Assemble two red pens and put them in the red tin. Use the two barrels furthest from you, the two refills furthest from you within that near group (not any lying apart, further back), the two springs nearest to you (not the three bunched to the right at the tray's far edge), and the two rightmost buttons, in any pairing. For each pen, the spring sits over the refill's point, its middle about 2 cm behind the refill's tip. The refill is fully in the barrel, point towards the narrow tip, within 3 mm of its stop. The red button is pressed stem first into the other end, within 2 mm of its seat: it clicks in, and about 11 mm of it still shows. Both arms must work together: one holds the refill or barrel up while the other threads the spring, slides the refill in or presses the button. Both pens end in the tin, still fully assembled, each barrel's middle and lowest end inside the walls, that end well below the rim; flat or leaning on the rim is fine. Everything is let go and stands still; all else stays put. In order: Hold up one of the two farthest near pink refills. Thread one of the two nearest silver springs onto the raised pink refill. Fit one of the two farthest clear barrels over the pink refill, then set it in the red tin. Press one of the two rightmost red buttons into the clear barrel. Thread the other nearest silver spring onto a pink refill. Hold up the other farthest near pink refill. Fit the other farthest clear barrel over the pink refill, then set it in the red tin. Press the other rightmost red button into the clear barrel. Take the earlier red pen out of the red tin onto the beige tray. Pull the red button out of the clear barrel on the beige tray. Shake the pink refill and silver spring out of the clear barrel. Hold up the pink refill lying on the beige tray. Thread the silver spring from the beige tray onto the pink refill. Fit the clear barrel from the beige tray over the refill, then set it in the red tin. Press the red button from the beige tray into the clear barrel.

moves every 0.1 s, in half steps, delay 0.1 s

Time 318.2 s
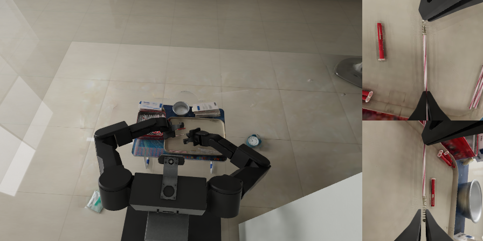C558 R507797410440561551486429569005e598745344 L487796405533594507519501402001e400734374

R482498495
R488498497
R488500497
R482498495
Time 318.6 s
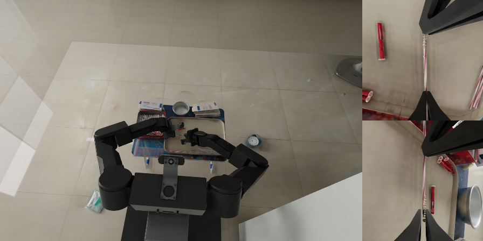C558 R505797409440561551486429569005e596746344 L487796405533594507519501402001e400734374

R480498495
R484498495
R490498497
R494498496
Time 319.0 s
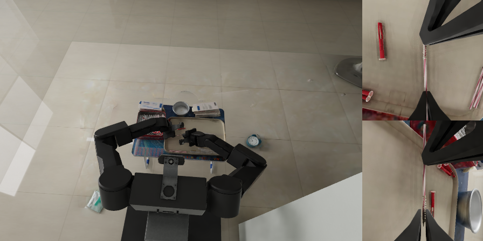C558 R502797409440561551486429569005e595747345 L487796405533594507519501402001e400734374

R494498496
R494498496
R494498496
R494498496
R494498496
R496498498
R496498498
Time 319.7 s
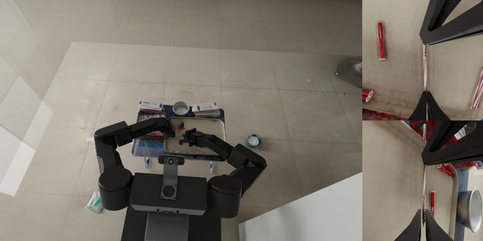C558 R502797409440561551486429569005e594747345 L487796405533594507519501402001e400734374

R496498498
R496498498
R496498498
R496500498
R496498498
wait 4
R498498500500498500520
R498498498500498500519
R504500504500502498512
R519508509
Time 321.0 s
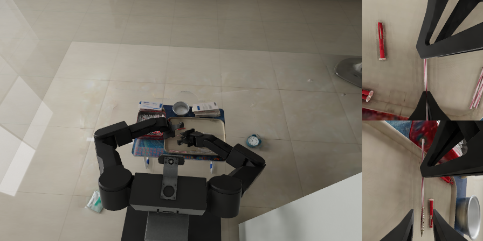C558 R499795407437560550486428568022e594748346 L487796405533594507519501402001e400734374

R521508509
R519506509
R514506507
R514504507
R534498506
R554488502
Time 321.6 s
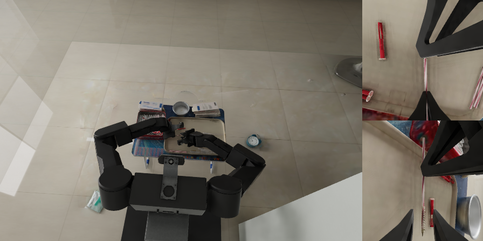C558 R501796407438561550486429569022e595746345 L487796405533594507519501402001e400734374

R575486507490506499500
R573486509478508499500
R570480527476512498500
R577478543474516498500
